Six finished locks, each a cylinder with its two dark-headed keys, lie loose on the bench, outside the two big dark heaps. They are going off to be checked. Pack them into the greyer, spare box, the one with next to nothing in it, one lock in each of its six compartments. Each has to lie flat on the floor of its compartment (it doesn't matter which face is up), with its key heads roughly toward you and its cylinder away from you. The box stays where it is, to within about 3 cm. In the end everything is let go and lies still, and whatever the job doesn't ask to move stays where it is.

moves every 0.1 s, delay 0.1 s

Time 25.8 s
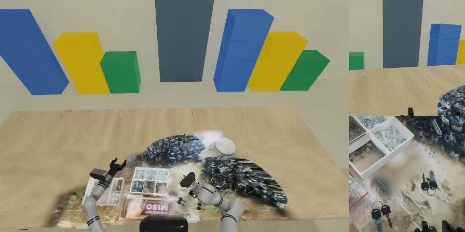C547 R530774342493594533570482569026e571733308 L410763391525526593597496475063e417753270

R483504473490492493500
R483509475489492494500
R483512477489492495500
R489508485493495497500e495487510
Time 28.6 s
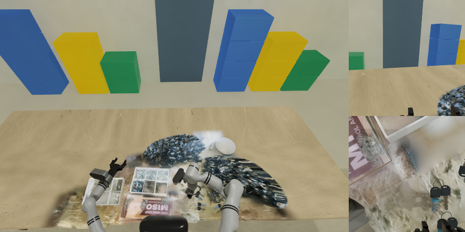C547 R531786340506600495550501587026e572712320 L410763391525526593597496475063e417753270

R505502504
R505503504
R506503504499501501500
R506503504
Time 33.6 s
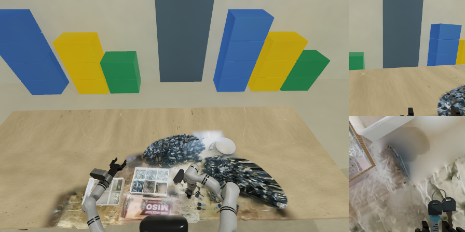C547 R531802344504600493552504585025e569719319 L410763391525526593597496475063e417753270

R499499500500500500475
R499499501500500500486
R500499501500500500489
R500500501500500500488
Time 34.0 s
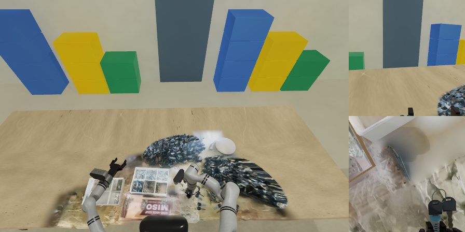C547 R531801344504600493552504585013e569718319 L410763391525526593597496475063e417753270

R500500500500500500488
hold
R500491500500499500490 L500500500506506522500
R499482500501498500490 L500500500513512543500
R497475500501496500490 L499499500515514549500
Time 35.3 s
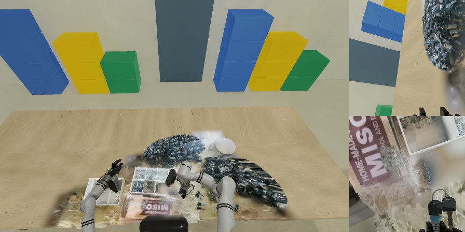C547 R518784338505600494533504594013e561710323 L410764385525537589506592460026e404749263

R475498488500492500490 L497504481496507518500
R474499487500492500490 L497504481495508518500
R474500488500493500490 L497504482495509519500
R474501488500492500490 L497503482495509518500
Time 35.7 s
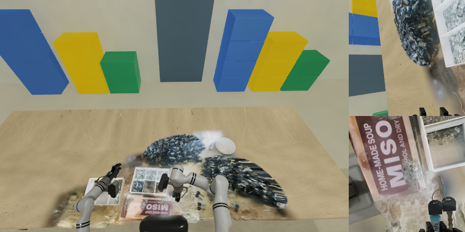C547 R509783334505600495525503597013e553710324 L410765379524548585482588456026e398745261

R474501488500493500490 L497503481495509518500
R474501488500493500490 L497503482495510518500
R474501489500492500490 L498504482495511517500
R474501489500492500490 L498503482495511516500
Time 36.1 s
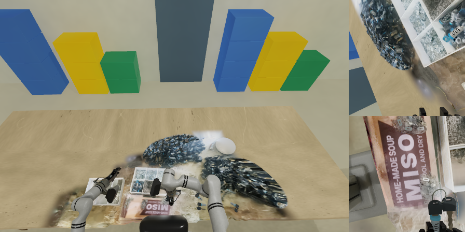C547 R499783329506600495515504599013e544709324 L409766372522559577455576454026e391740260

R474501489500493500490 L498502482494512516500
R474501488500493500490 L498502482494513516500
R474502488500492500490 L498501482495513515500
R475503489500492500490 L499502482495513514500
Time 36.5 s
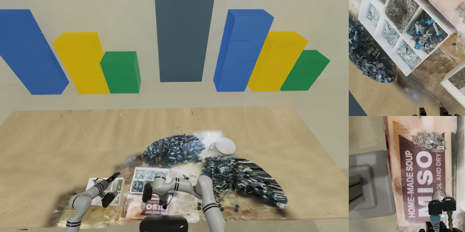C547 R489783324506600496505504600013e534708322 L409767364520570568431560459026e385733261

R476504490501493500490 L498502482495513514500
R480506491501493499490 L499502483494514514500
R483507492500492499490 L498502482494514514500
R489509495500493500490e490495497 L498502483494515513500
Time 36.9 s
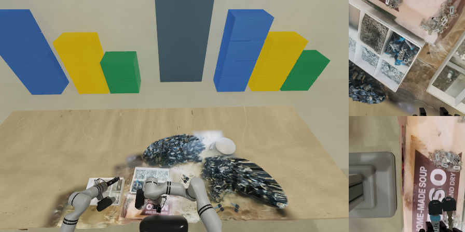C547 R479785320507600497492504600013e526707320 L408769356517580557413539471026e380725263

R493510497500494500490e495495499 L498504482494515512500
R497509499500497500490 L498504483494515511500
R499509500 L499505482494515511500
R501506500 L499505484494515511500
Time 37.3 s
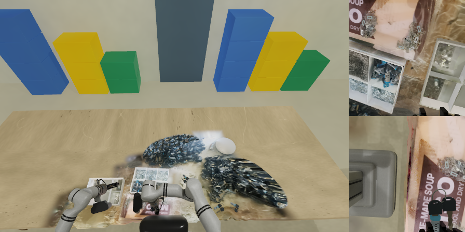C547 R477788319507600498487503599013e523706319 L408770350516587548404524487026e377719266

R501503500 L499507485493516511500
L498507488493516510500
R501502500e501493502 L498507490493516509500
Re501492502 L499508493493517508500
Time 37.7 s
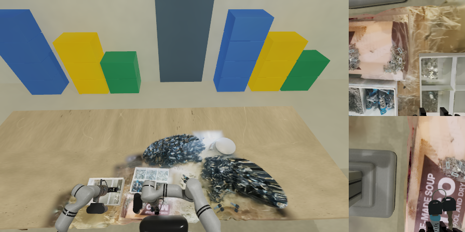C547 R478790319508600497487504599013e523707319 L408774343512593534401508511026e376713271

L500508496493517507500
L500504499496509504500
L500503500496509504500
L499506498494514506500
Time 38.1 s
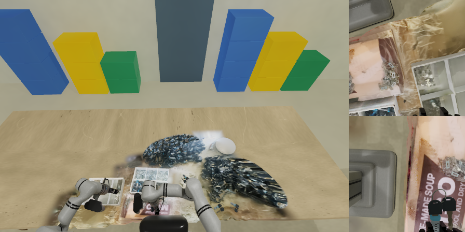C547 R478789319507600497487504599013e523705319 L408777342510597524404503529026e377711277

L500503500496510504500
L500503501499504502500
Re500491502 L499506500
Re500491502 L500507500499501500500
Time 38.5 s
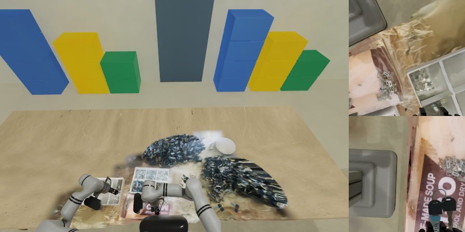C547 R478790319508600497487504599013e523705319 L407778342508598520407500538026e377710280

L501505499
L501502500
hold
hold
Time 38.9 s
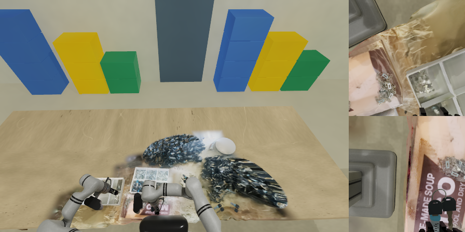C547 R478789319507600497487503599013e523703320 L407780342508598519408500538026e378711281

hold
hold
hold
hold
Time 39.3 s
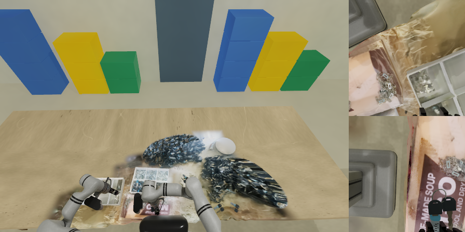C547 R478790319507600497487504599013e523703319 L408780342508598519408501538026e378711281

hold
R500506500
R500510500
R500511500
R501510499
R501509499
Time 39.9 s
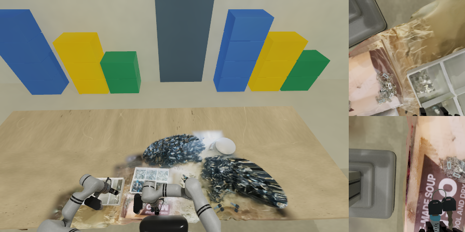C547 R477792320507600498487503599013e523704319 L408780342508598519408501538026e378711281

R502509499
R502506499
R501507499e499497500
R501508499e498497500
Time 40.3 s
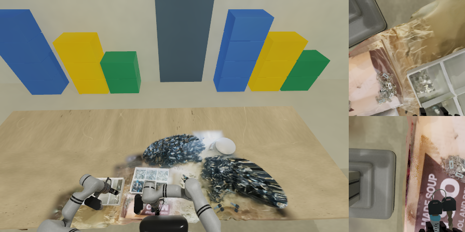C547 R478796319508600497487504599013e523705319 L408780342508598519408501538026e378711281

R500504500
hold
hold
hold
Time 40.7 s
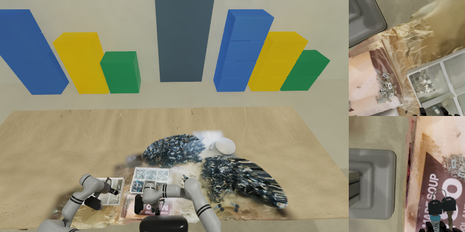C547 R478797319507600498487503599013e523705319 L408780342508598519408501538026e378711281

hold
R500500500499500500514 L509499497500505500500
R500500500499500500514 L518499494500509500500
R500500500500500500511 L525500491500511499500
L526500490500511499500
R500488500500497500500 L527500489500510499500
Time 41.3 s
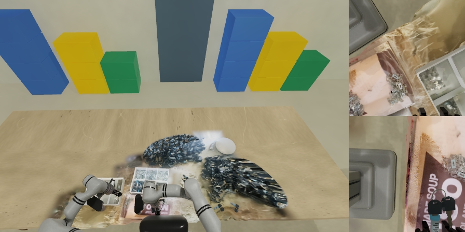C547 R478797319507600497487504599025e523704319 L415779340511598518413501549026e379711282

R501475500500495500500 L527500490500510499500
R511471502500489501500 L527500490500511499500
R522474504500483501500 L527500490500511500500
R531483505499483501500 L527500489500511500500
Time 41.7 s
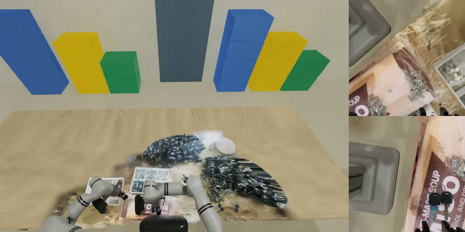C547 R482787319507600498471504596025e528700322 L428779336515597516423501563026e381713285

R534489505499484501500 L527500490500511499500
R537494505499484501500 L526500490500510499500
R538496505500483501500 L527500490501511499500
R538499505500483501500 L527499490501511499500
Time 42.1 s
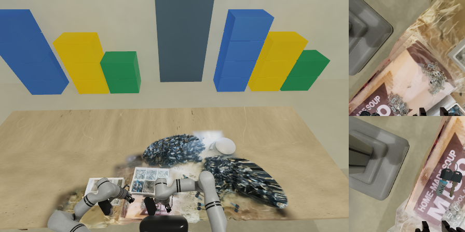C547 R495783321505600499447504584025e543697326 L439779332519597515433502574026e384715289

R538500505500483501500 L526499490501511499500
R538501505500484501500 L526500490501511499500
R537501505499484501500 L527500490501510499500
R537500505499484501500 L527500490501510499500
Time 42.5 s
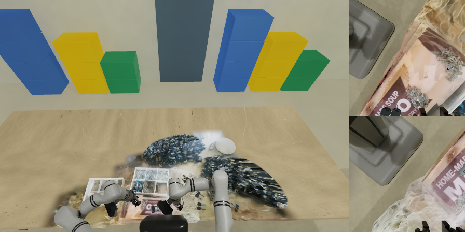C547 R510783322504600499426504567025e558697326 L450779328523597513445502584026e388716294

R537500504500484501500 L527500490501511499500
R537500504500484501500 L526500491501511498500
R537500505500484501500 L526499491502511498500
R537500504500484501500 L527499490502510498500
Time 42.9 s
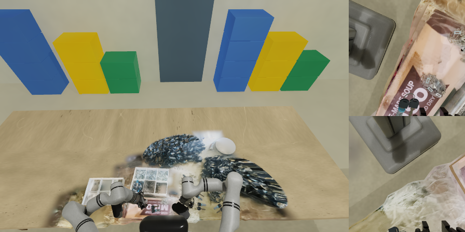C547 R522783324503600500412503548025e572696323 L459779325526596511457501590026e392718298

R538501504500484501500 L528500490502510499500
R538501504501484501500 L527501491502511499500
R538500504501484501500 L526501491502511498500
R537500503500484501500 L522502492502510498500
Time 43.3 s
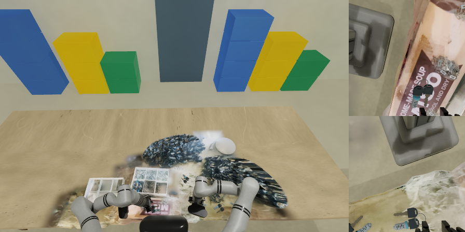C547 R537783326501600501403501522025e587694315 L470780322529595510471499596026e398720303

R538500503500485501500 L518503493502510498500
R538500502500484501500 L514505495502510498500
R538501502500484500500 L511506497502509498500
R538501502501485500500e523496470 L505508498501504499500
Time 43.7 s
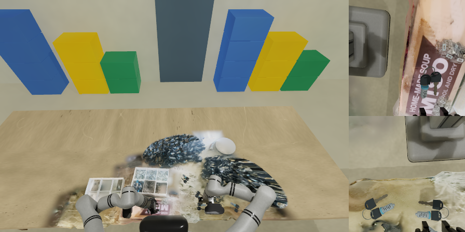C547 R551783327500600501400500495025e599690305 L477781320533594508486496599026e401721304

R538500502501485501500e521496469 L501508499
R539501501500485501500 L500505499
R538501502500485500500
R537500502501485500500
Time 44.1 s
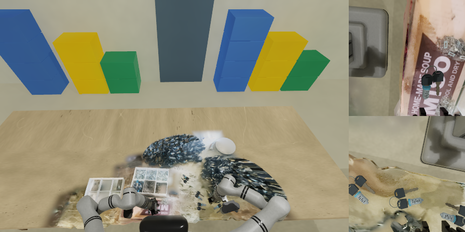C547 R565783329498600502405499469025e607688294 L478783319534594508488496599026e401723303

R537500502501485501500
R538501501500485501500
R538501501500485500500
R537501501501484500500
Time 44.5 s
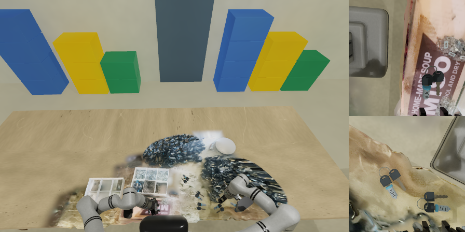C547 R582783331497600503418499443025e611685285 L478784319534594508487496599026e401723303

R534501501501485500500
R522501500500492500500
R518502500501493501500
R518503500501490501500
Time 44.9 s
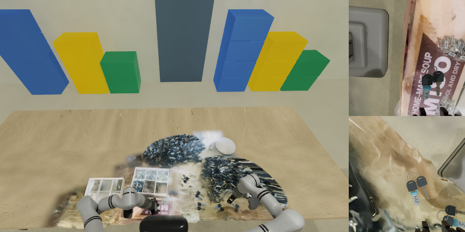C547 R591784332496600504429500430025e612685281 L478784319534594508487496599026e401723303

R520504499500492500500
R510502500500495500500
R507504499500494501500
R507506499500491501500e502510497
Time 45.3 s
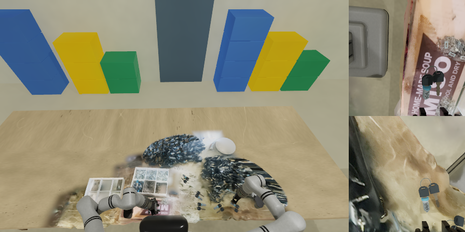C547 R597785332495600504438500422025e612686279 L478784319534594508487496599026e401723303

R508506499500492500500
R506506498500493500500
R505506499500496500500
R503508499
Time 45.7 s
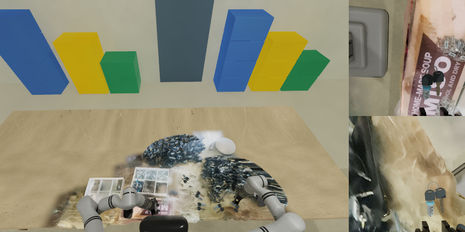C547 R599787333494600504448500415025e613689279 L478784319534594508487496599026e401723303

R501509499
R501506498
R502502498
R502501499
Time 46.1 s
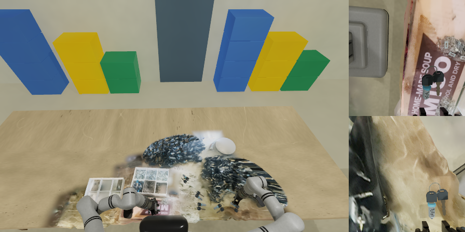C547 R599789333494600504448500414025e613691279 L478784319534594508487496599026e401723303

R502501499
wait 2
L499503500
L499506500
L500506500
L500506500
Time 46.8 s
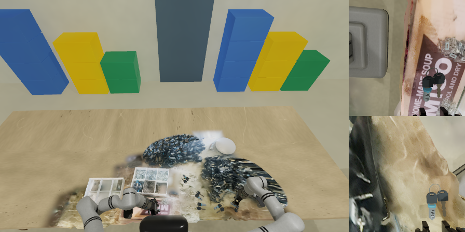C547 R600789332494600504448500415025e613691279 L478785319534594508487496599026e401724303

L500507500
L500506500
L500506500
L500507500
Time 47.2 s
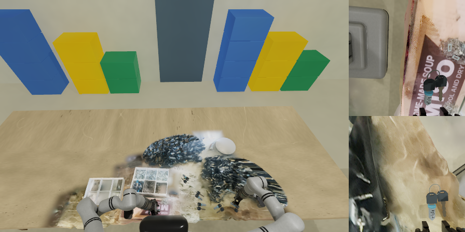C547 R600789332494600504448500415025e613691279 L478788319534594508487496599026e401725301

L499506500
L500506500
L500507500
L500506500
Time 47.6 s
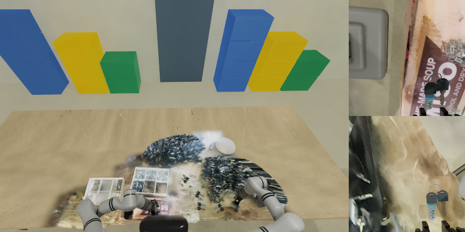C547 R600789332494600504448500415025e613691279 L477790319534594508487496599026e400727300

L500506500
L500507500
L500506500
L500506500
